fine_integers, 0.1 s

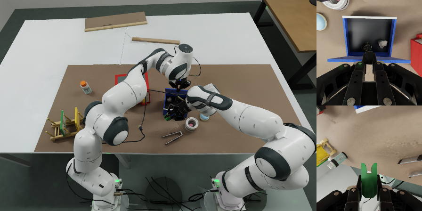R 350 -5 151, -18 73 -66, -43 -66 -61, 25. L 510 -75 231, 3 0 -100, 11 99 0, 13. Camera -143 49 1130, 51 0 -86, 0 -100 -1
35049,-550,15054,-22940,4299,4384,2458,51031,-7529,23143,1739,31059,11,1316

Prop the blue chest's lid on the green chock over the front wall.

37153,-4217,14641,-20982,8344,6013,13,51048,-7525,23156,1733,31049,14,43
